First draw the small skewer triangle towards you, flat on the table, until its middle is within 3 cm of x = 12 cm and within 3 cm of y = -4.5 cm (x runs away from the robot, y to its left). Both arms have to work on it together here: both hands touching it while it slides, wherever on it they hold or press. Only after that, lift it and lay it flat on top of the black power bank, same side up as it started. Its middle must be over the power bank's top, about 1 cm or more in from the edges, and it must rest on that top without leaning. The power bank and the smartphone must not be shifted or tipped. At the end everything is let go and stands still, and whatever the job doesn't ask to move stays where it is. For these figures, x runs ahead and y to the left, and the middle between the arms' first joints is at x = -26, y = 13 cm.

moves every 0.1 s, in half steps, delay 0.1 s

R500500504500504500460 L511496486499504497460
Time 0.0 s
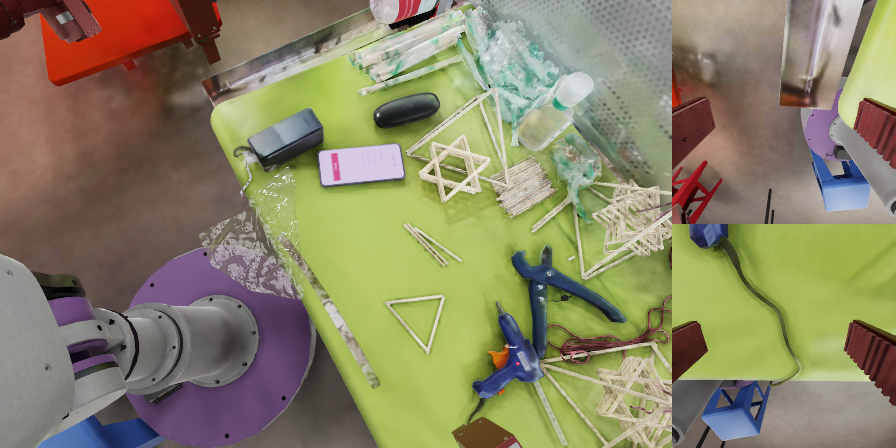C575 R548644202499600500550500414092e541617127 L436644374496600499555502417092e372624393

R496500507499508502460 L525490468499510494460
R493498515500516504468 L540486445499518494460e536470514
R492498521500522504482 L555484426498522492473e549460517
R490500527500526504493 L568480413498528489490
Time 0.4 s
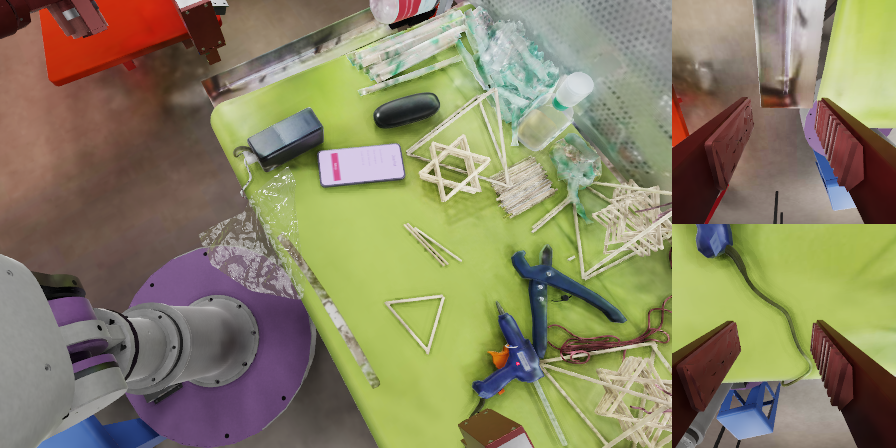C575 R548644205497600500541502409044e541617129 L442643366498600500546501411037e378622393

R491500530501528506500 L574480403498532489500
R490500531501528506500 L578482396498532489500e590476482
R488500530500530504500 L580484394498532489500e588468481
R488500530500530504500 L580486394498534489500
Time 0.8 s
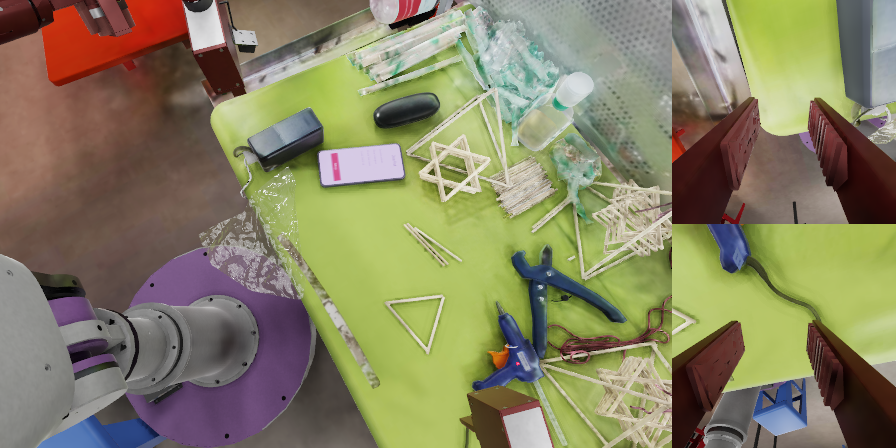C575 R546643211493600503519504402041e542620136 L457639345505600498525497403031e396617390

R490500531501528506500 L579490391496534488500
R490502531500528507500 L575492394496532488500
R490502531500530507500 L578494393498532489500
R490502531501530506500e503504518 L579496391498532489500
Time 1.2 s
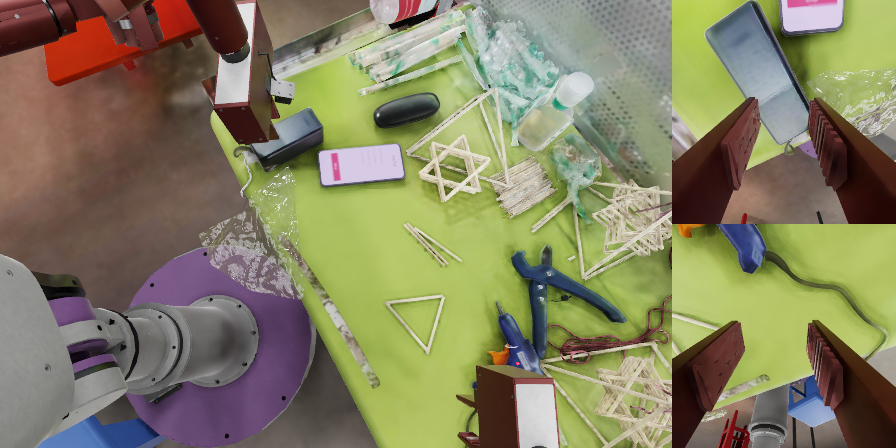C575 R544643218489599506495505400041e542622143 L474638324512599495499495400031e413614382

R488504530501530506500e502502515 L577498390495532490500
R489504529501530506500 L576500392495532490500
R491504530500528504500 L576502392498532489500
R490506531500528504500 L576504392498532489500
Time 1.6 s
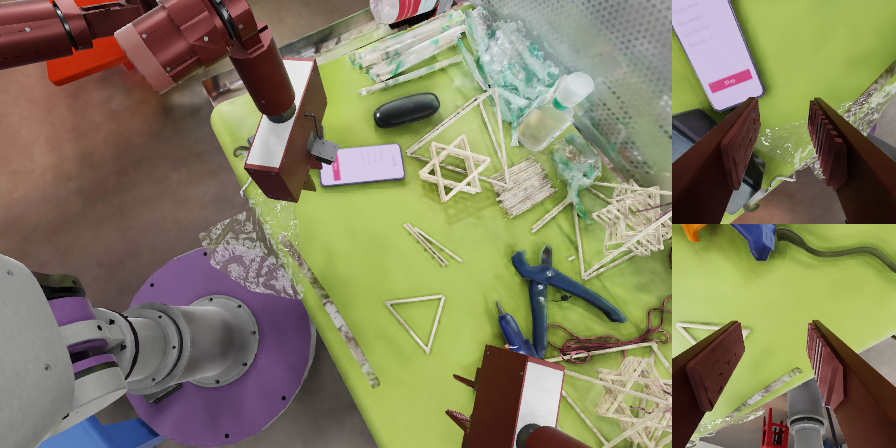C575 R542644225486599509471505405041e542624147 L491639302517598489474494404031e428610369

R488508530501530506500 L573506390495532490500
R489510529500530507500 L575510394495532490500
R491510530500530507500e497506512 L576512392498532489500
R491512530501530506500e497506508 L573518393496532491500
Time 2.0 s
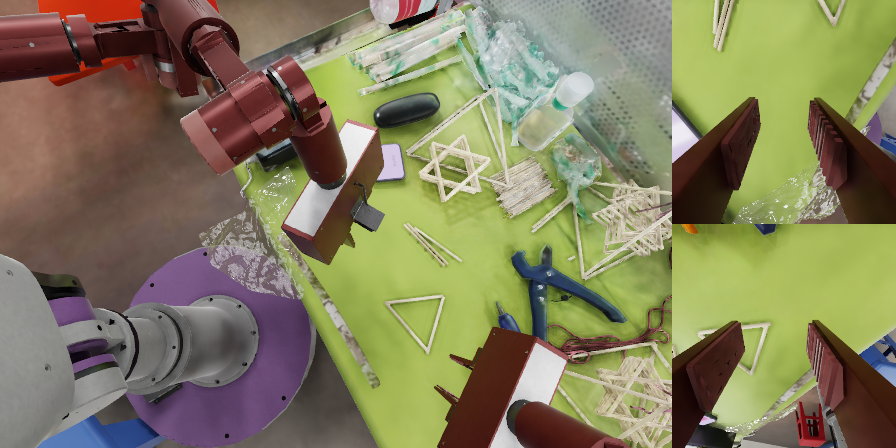C575 R540646232484598514448503415041e540626151 L508641280521596483451496413031e438607356

R490512527500528504500 L572522392496532491500
R489514524500526504500 L565524402496528491500
R490514522502524504500 L557526411495526492500e527472443
R494514517501520503500 L545528429495522492500e521472459
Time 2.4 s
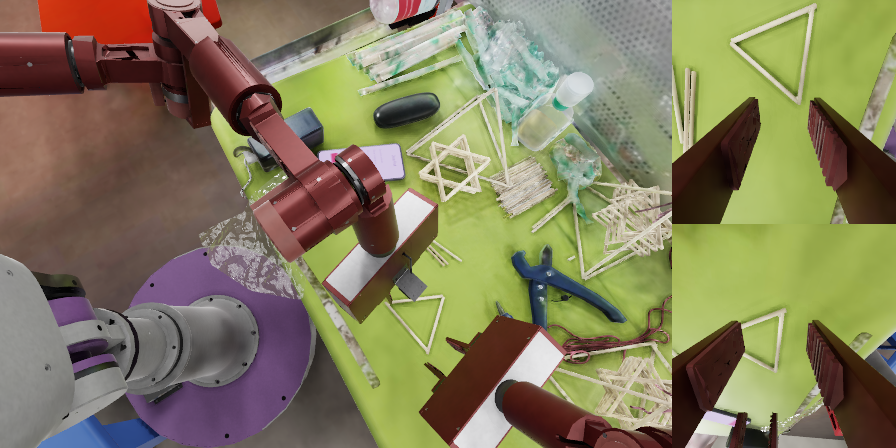C575 R538648238483597518430501428041e539629153 L523647260523595477431499427031e446603341

R494512513501516503500 L537524445497516493500
R496508507499510502500 L523520460498510496500
R496506502499506502500 L513512473497508498500
R497504501 L505506484e506484499
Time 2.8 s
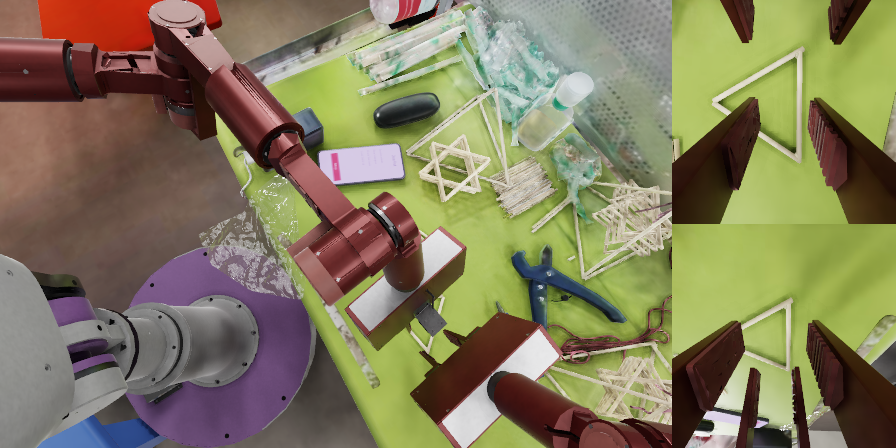C575 R537650240483596521423500436041e537631154 L530652250524593474423502436031e449600334

L501498491e504484505
L499494494
L497496493
L499496494
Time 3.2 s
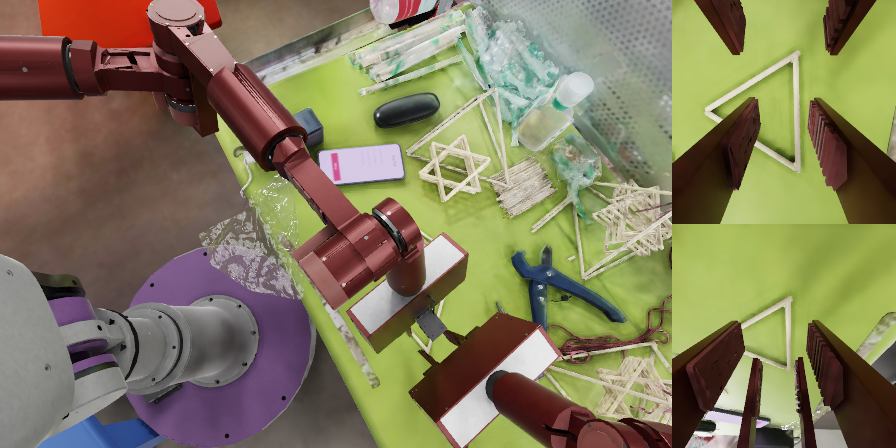C575 R537650241483596521422500437041e537631154 L530653249523593473422501437031e449598333

L499496494
L499498494
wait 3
R493506500500498500460 L496504495
R486512500500498500460 L493506488500498500500
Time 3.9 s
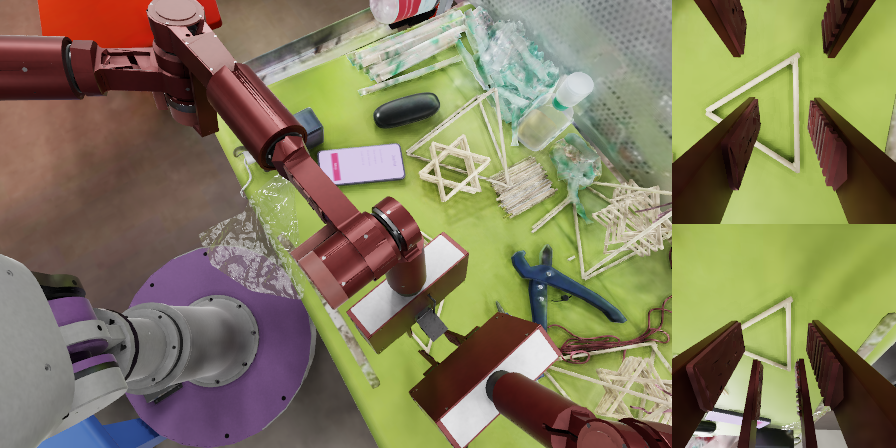C575 R537651241483596521422500437029e537631153 L530653249524593472423501437031e449598333

R487514499500498500482 L493508488
R489516498 L494512491500498500500e504484505
R494520498 L496516495e505480508
R498520499 L498518499
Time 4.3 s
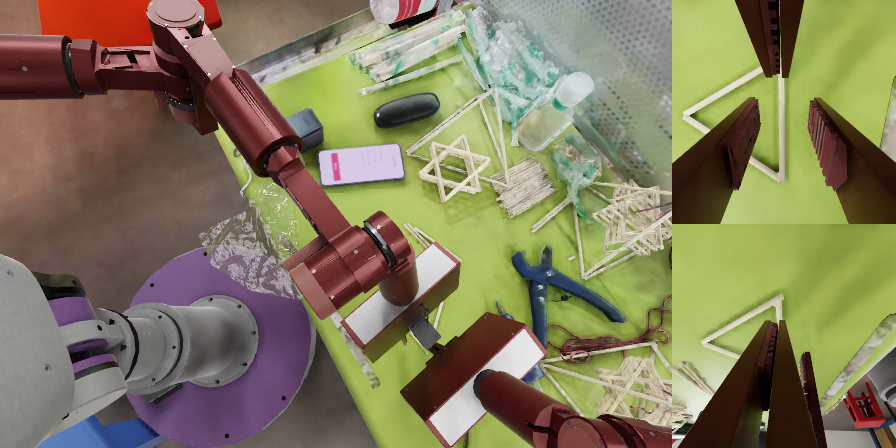C575 R534654241483596521423500436000e535633152 L528655246524593472423501436031e449598333

R500516500 L502516501
R500514500 L500514500
R500510500 L500510500
R500508500 L500508500e504482505
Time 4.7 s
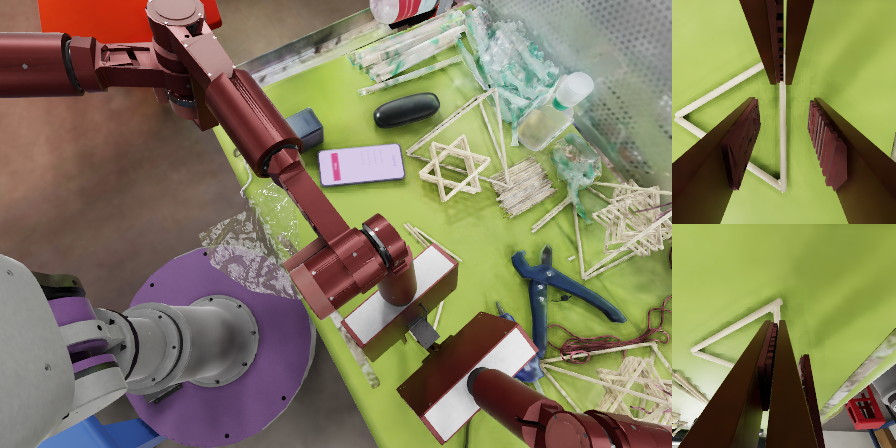C575 R534657241483596521423500436000e534634151 L529658246524593472423501436031e450597334

R500506500 L500506500e506478506
R500506500 L501506503
R500506500 L500506500
R500506500 L501506498
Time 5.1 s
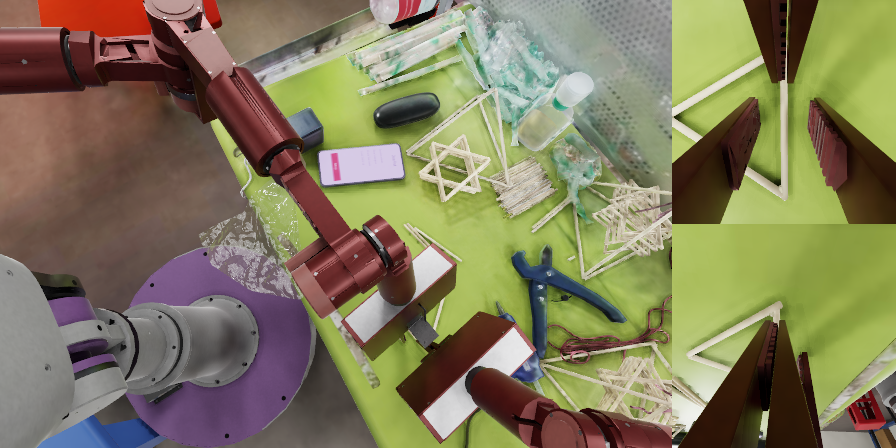C575 R534658241483596521423500436000e534635151 L529660247524593473424501436031e450595335

R500504500
Le503488502
Le503488502
hold
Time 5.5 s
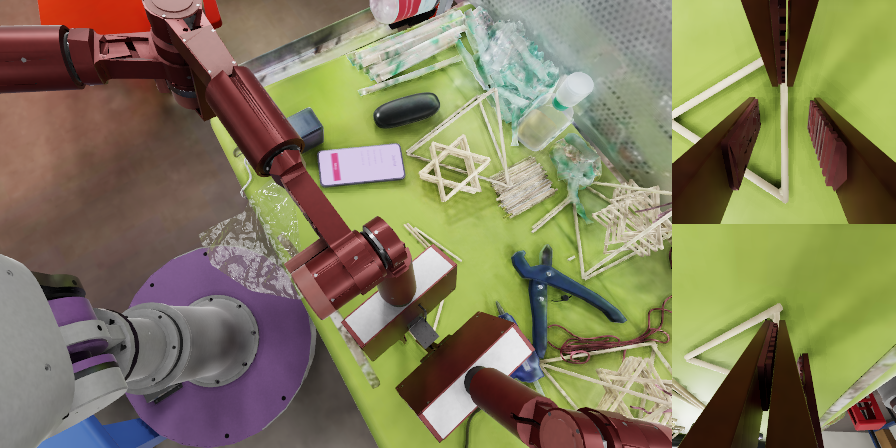C575 R534659241483596521423500436000e534635151 L529660246524593473423501436031e450594335

hold
hold
hold
R500502500 L500500500500500500469
R502506501 L500498500500500500469
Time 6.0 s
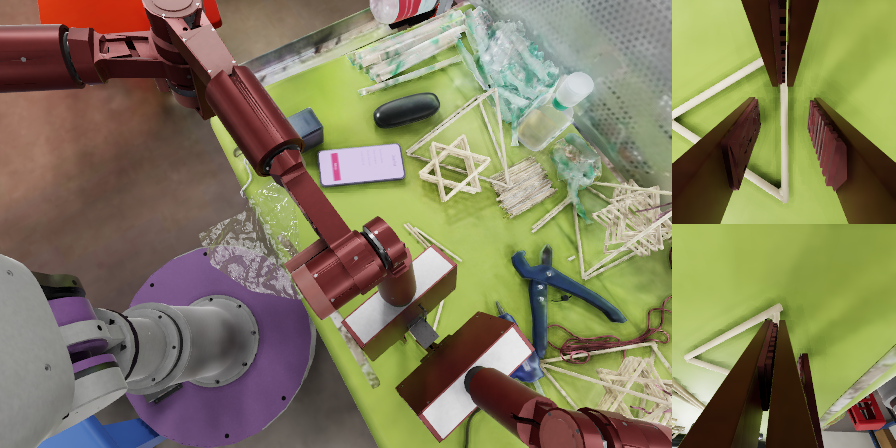C575 R534659241483596521423500436000e534635150 L529660246524593472423501436020e450594335

R500506500 L498498499500500500491
R500504500
Le505482503
R500502500 Le505478503
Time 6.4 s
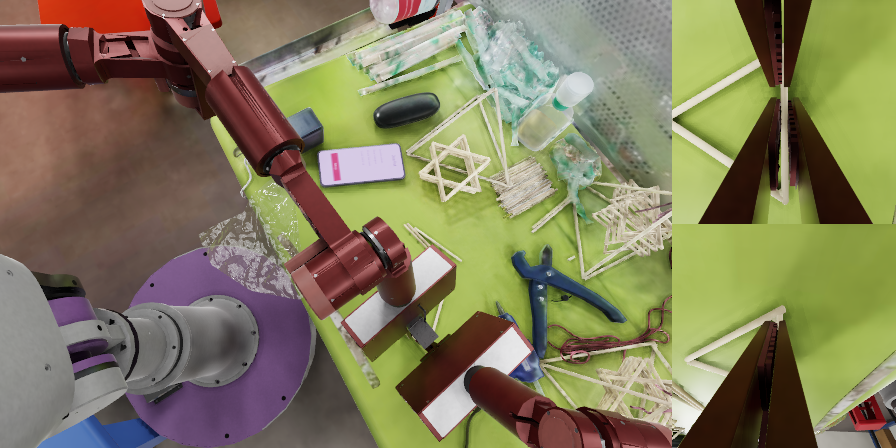C575 R534659241483596521423500436000e533635150 L529660246524593472423501436004e450594335

R494502498 L496500502
R491502499 L489498502
R478502500 L480498501499500502497
R471500501 L471498501
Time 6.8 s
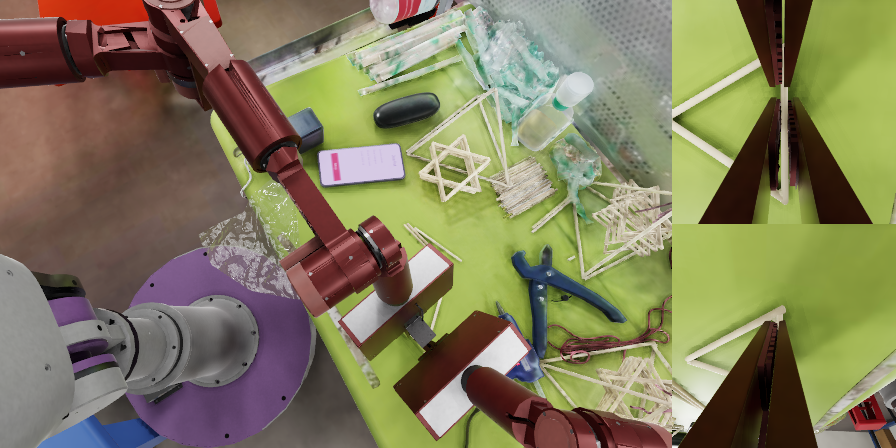C575 R533659241483596522423501436000e533636150 L528660247525593473424501435004e450592337

R466498502 L464500501498500503497
R462500500 L461500501
R460500500 L458498502e496486526
R460500500e502500501 L458498502498500503497e496486526
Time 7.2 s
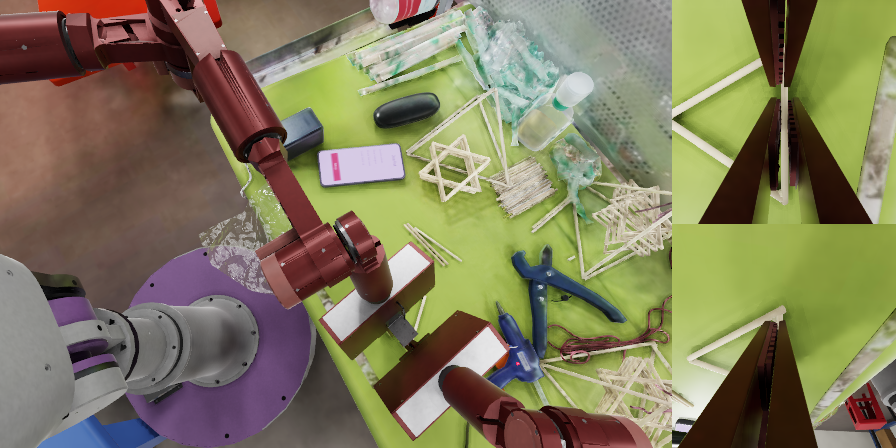C575 R526659242483596522423501436000e532637151 L520659247523593471424499435004e449593342

R464500501e504496500 L463500505
R467500500 L466500502
R474500500 L476502501
R484500499 L483502501501502503497
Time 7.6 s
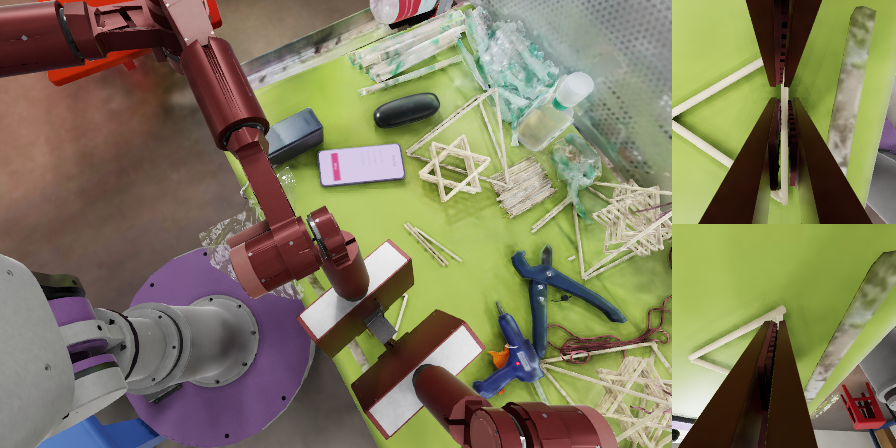C575 R519659242483596522423501436000e531637151 L513659247522593471424497435004e448592346

R493502500 L490500501
L496500500
hold
hold
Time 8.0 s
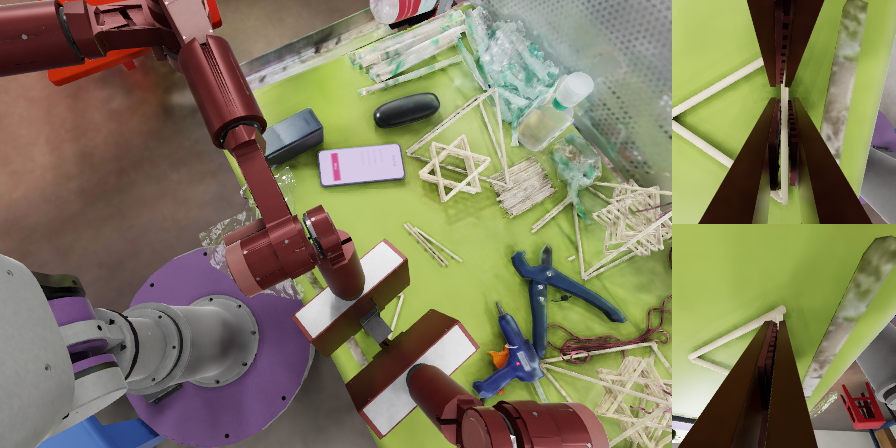C575 R517659242483596522423501436000e531638152 L512659247521593470424497435004e448592347

hold
hold
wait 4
R500488496
R503474492
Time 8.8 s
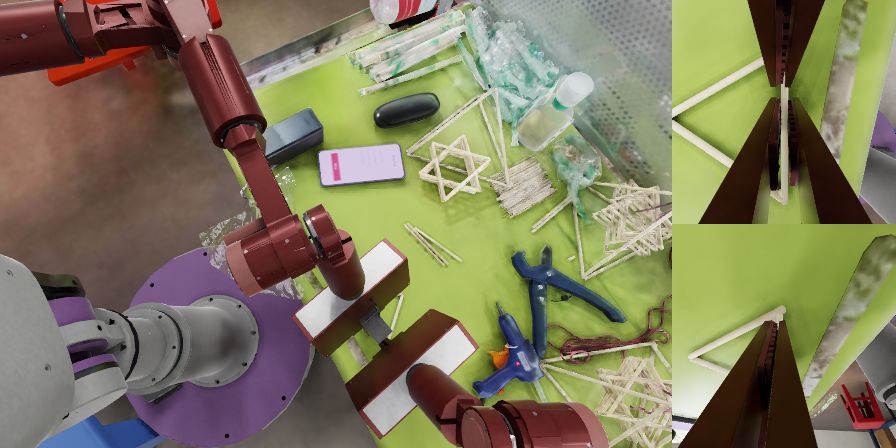C575 R517658242483596521423501436000e531637152 L512659247521593470424496435004e448591347

R511454483 L499488502
R519440474 L501474503
R531442456 L493454515500502500497
R539446442e529458454 L486436526499504497497
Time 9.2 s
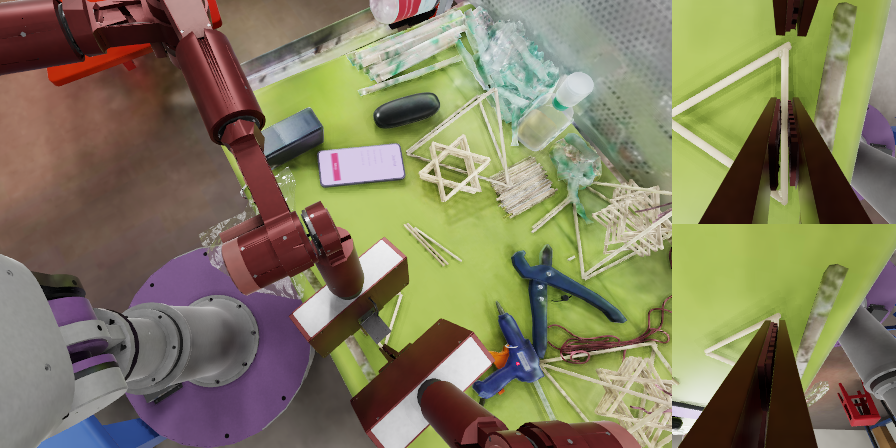C575 R519649237482596520423500436000e534634152 L511656247520593470424496436004e447590348

R537462443e524460444 L471434557499504497497
R536474444 L458436585501506498497
R526486460 L452452597501506498497
R518492471 L449464605501504498497
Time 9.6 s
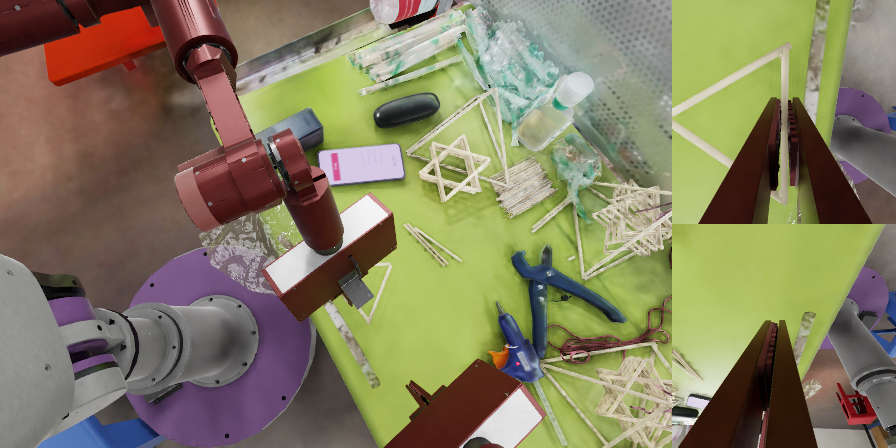C575 R527641225483596521423501436000e538628142 L503642261520593470421497439004e442585361

R509496487 L447478609501504498497
R502500497e508486488 L444484609501504498497
Re509486489 L445490608501504498497
L444494609499504497497e409538575
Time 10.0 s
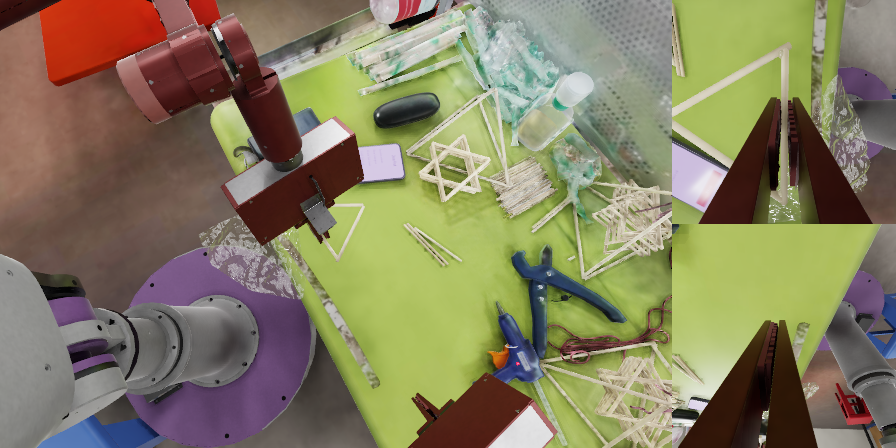C575 R528641222483596520423500436000e538626138 L491637284520593470418499443004e428585381

L445500612500504500497e402544568
L444504607500504500497
L449508595501504498497
L453512589
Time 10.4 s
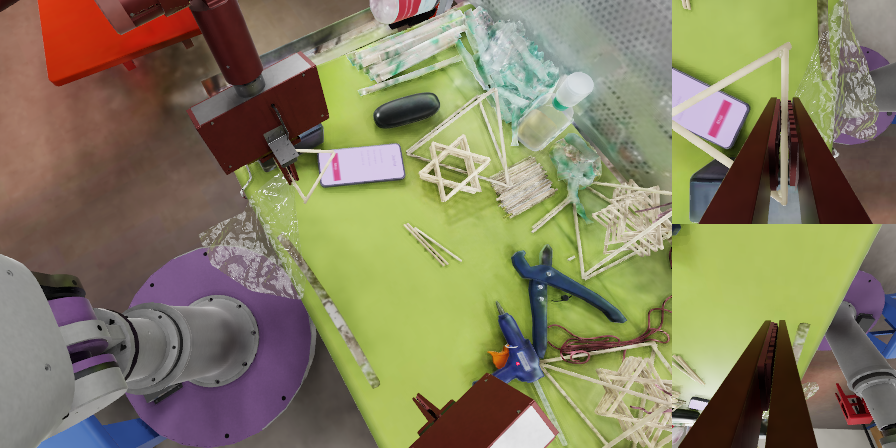C575 R528641222483596520423500436000e539626138 L479637306520593469416500446004e408592395

L463512573500500500497e422534526
L471512560500502500497e435536516
L481514538
L487510525
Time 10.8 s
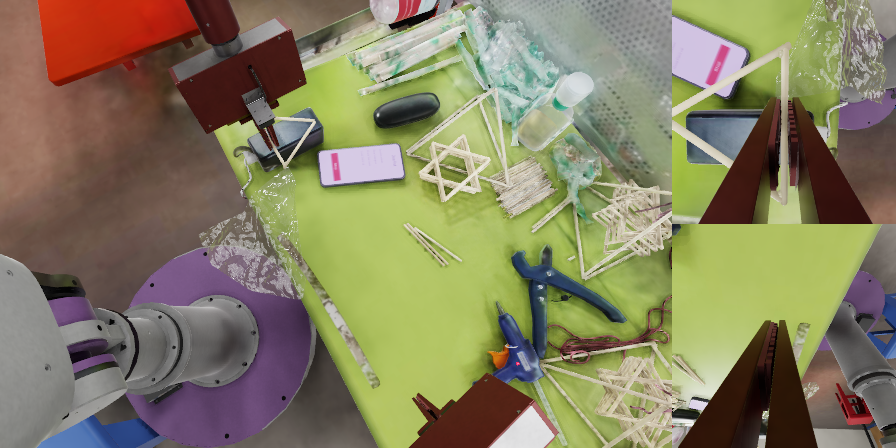C575 R528641222483596520423500436000e539626138 L472640321519593470414500448004e393597401

L492504512
hold
hold
hold
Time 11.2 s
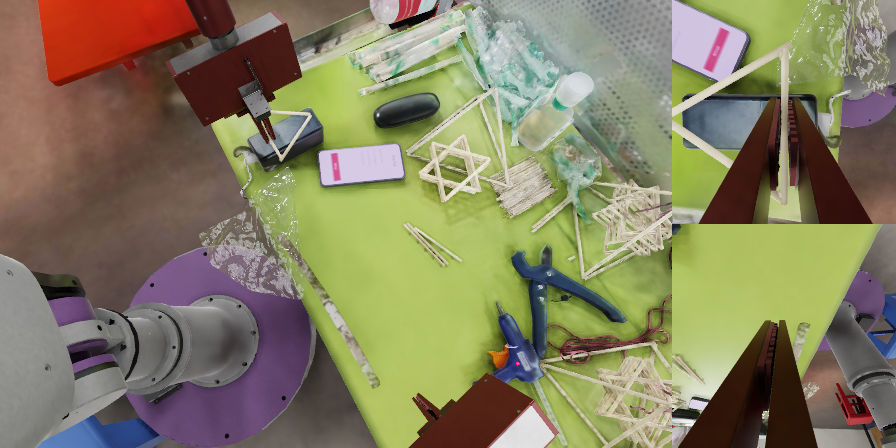C575 R528641222483596520423500436000e539626138 L470641323519593470415500448004e389598402

L496510502
L492520505
L495522504
L499518502e492526495
L500514500e495526492
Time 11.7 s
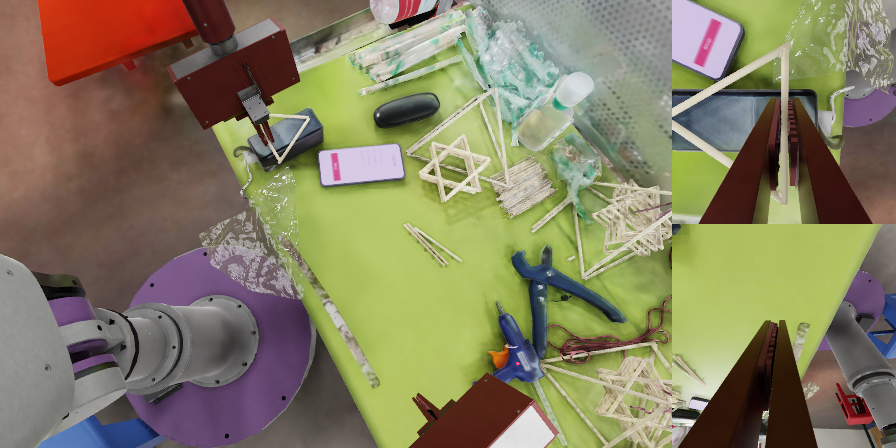C575 R528641222483596520423500436000e539626138 L469644324519593469415500448004e388599402

L499512497
L500508500
L500506500
hold
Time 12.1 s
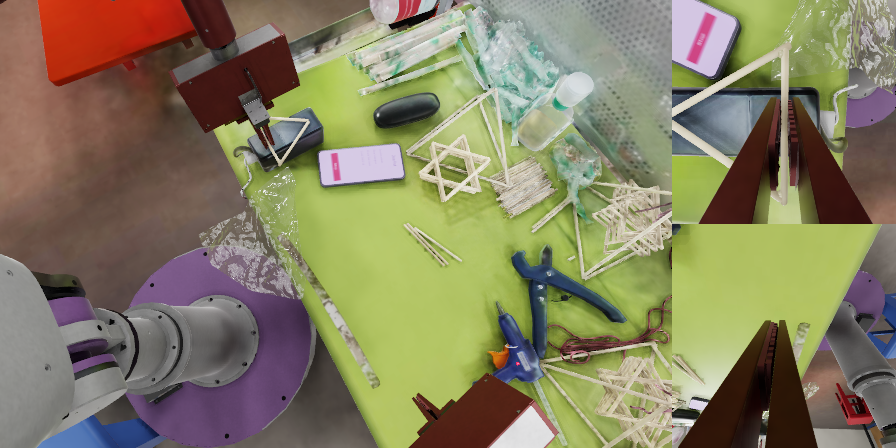C575 R528641222483596520423500436000e539626138 L469646323519593469414500448004e387603401

Le498512496
Le498512496
hold
hold
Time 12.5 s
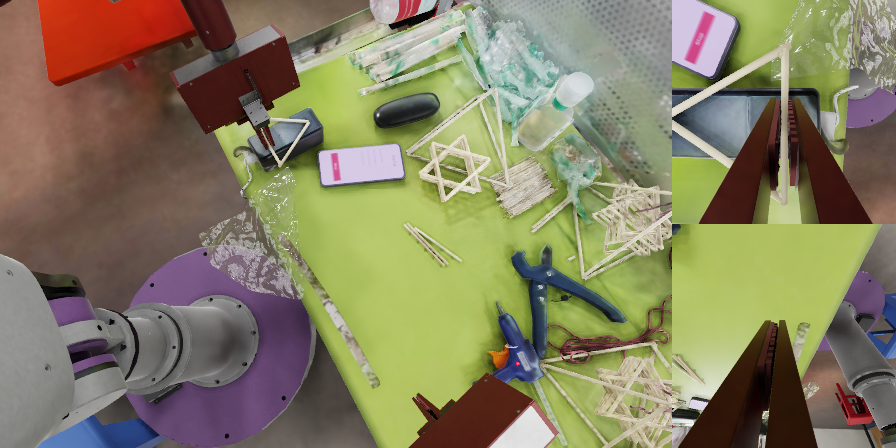C575 R528641222483596520423500436000e539626138 L469646323519593469414500448004e387604400

hold
L502500501500500500519
L502500501498500499519
L500500500498500499507
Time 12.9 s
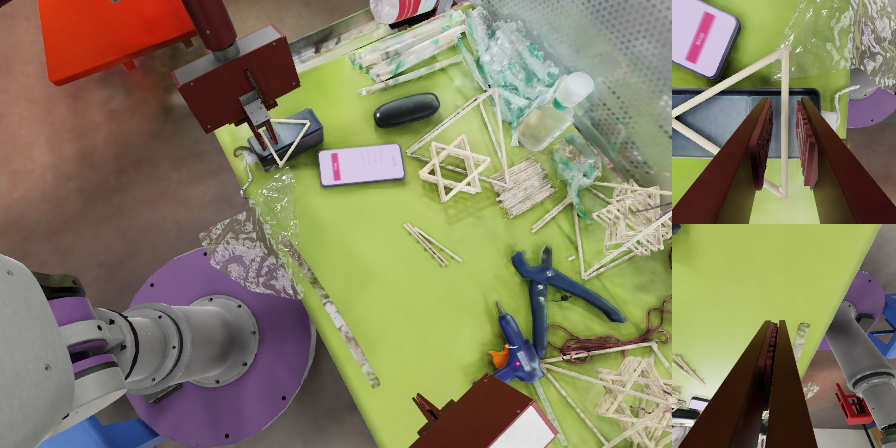C575 R528641222483596520423500436000e539626138 L469646323519593469414500448018e387604400

hold
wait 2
L499488502
L499478502
L496458507
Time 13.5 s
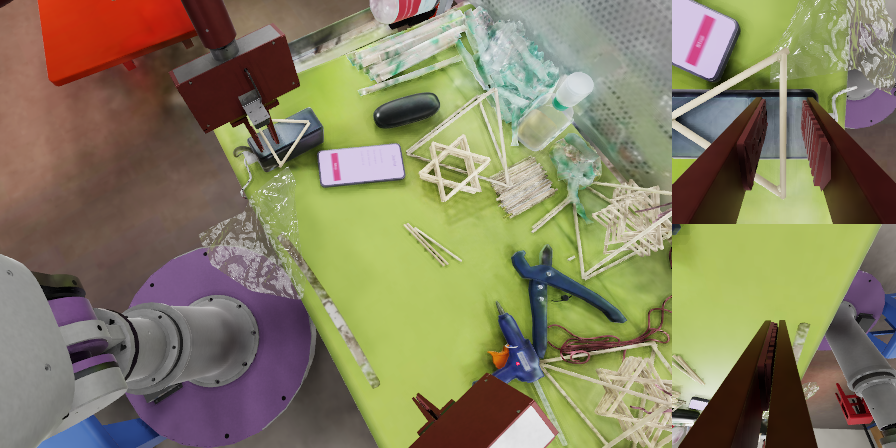C575 R528641222483596520423500436000e539626138 L469645323519593468414500448022e387604400

L492444512
L490442520e503492502
L486444526e499496502
L485460524
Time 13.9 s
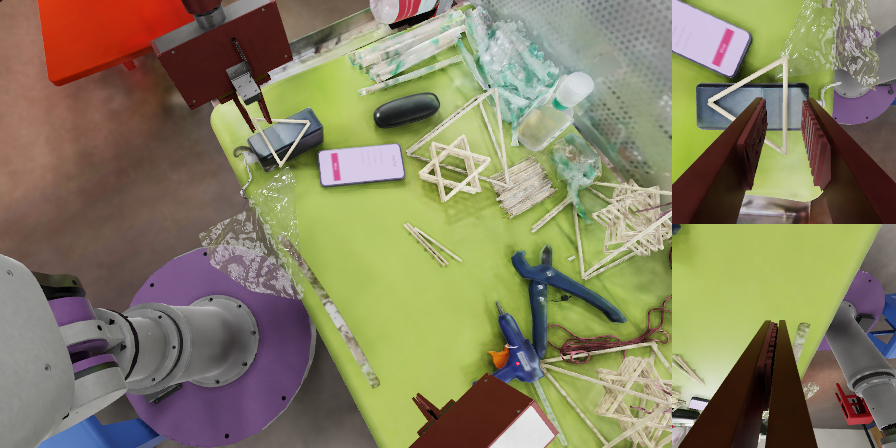C575 R528641222483596520423500436000e539626138 L467634327519593469414500448022e387601402

L488476516
L495488508
L499496502
hold
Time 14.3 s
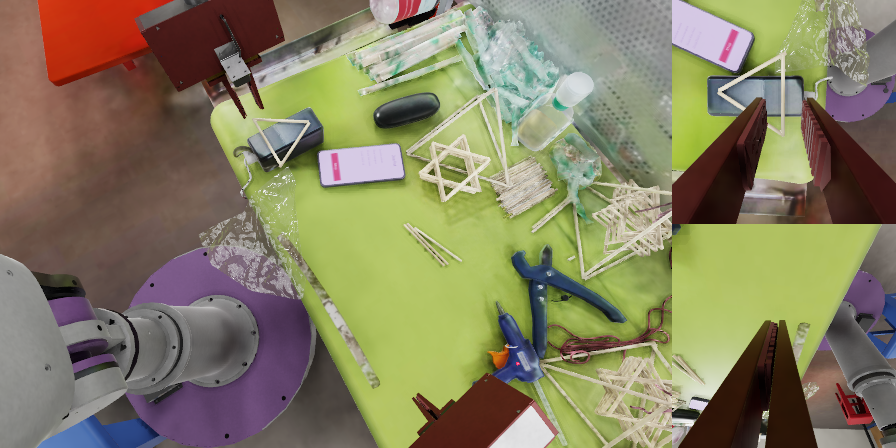C575 R528641222483596520423500436000e539626138 L465629329519593468414500448022e386599402

hold
hold
hold
hold
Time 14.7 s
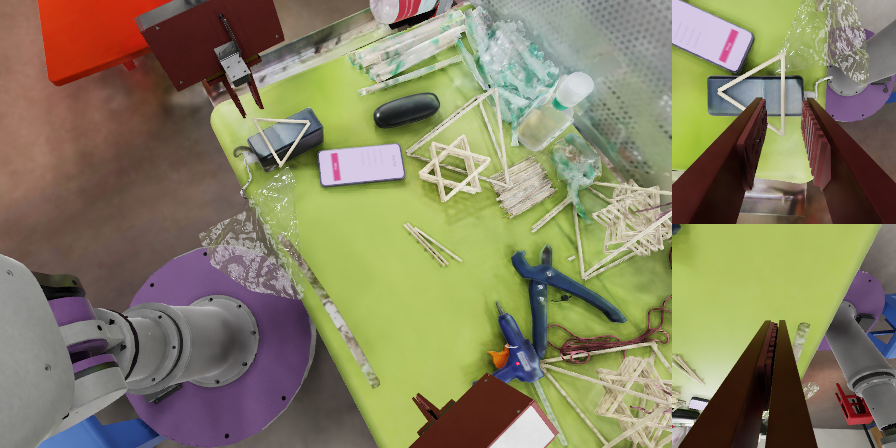C575 R528641222483596520423500436000e539626138 L465629329519593468414500448022e386599402

hold
hold
hold
hold
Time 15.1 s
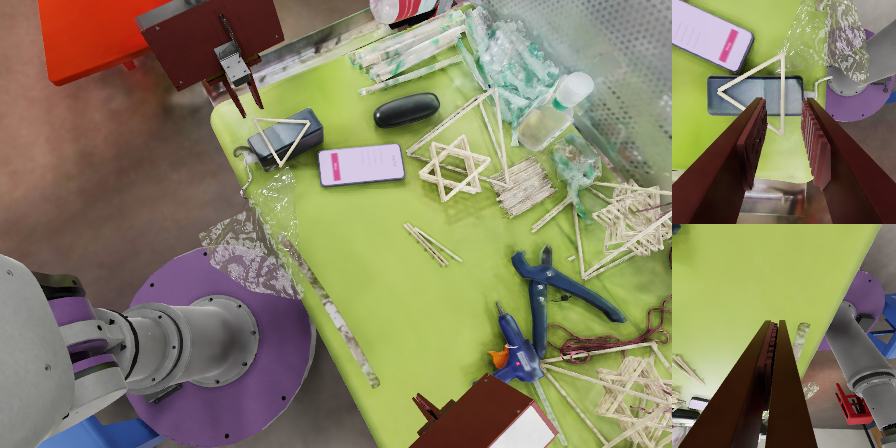C575 R528641222483596520423500436000e539626138 L465629329519593468414500448022e386599402

hold
hold
hold
hold
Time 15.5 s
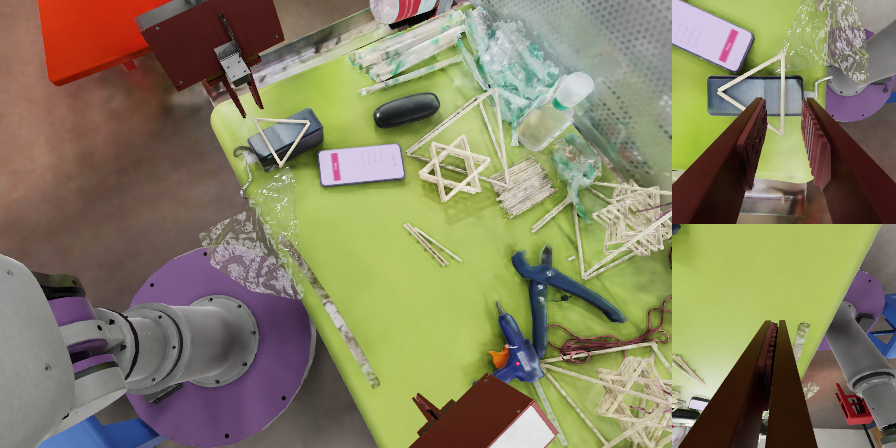C575 R528641222483596520423500436000e539626138 L465629329519593468414500448022e386599402

done
